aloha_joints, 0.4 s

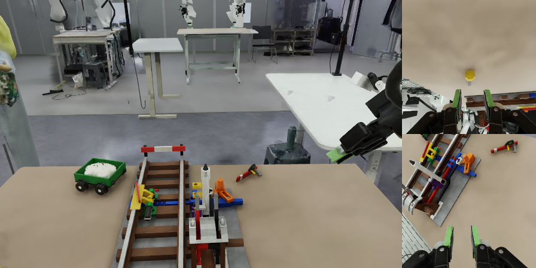R joints 3 -29 -10 -142 42 117 -54, 442 -318 240, 21 65 -73, 57 -69 -45, 25. L joints -23 -17 52 -149 -27 115 -41, 349 443 56, -2 -66 -75, 100 -6 2, 34. Camera -108 -34 557, 90 1 -43, 1 -100 -1
[-0.397, -0.296, 0.908, -2.604, -0.472, 2.002, -0.708, 0.41, 0.049, -0.505, -0.169, -2.476, 0.730, 2.039, -0.939, 0.30]

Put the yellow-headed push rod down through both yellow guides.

[-0.391, -0.279, 0.925, -2.591, -0.459, 1.991, -0.684, 0.41, 0.049, -0.505, -0.169, -2.476, 0.730, 2.039, -0.939, 0.29]
